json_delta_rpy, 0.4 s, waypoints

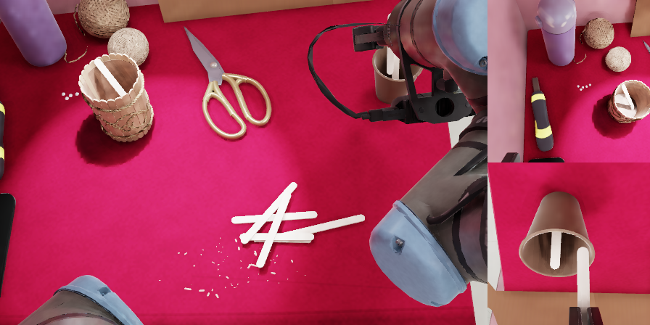R 508 -122 145, 64 9 -77, -15 99 0, 7. L 370 364 409, 45 -1 -89, 3 -100 3, 88. Camera -1 -2 700, 50 9 -86, 5 -100 -8

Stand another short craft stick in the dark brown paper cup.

{"right": {"position": {"x": 18.8, "y": -15.7, "z": 2.9}, "rotation": {"roll": 1.0, "pitch": -6.1, "yaw": -8.4}, "grip": 0.00}}
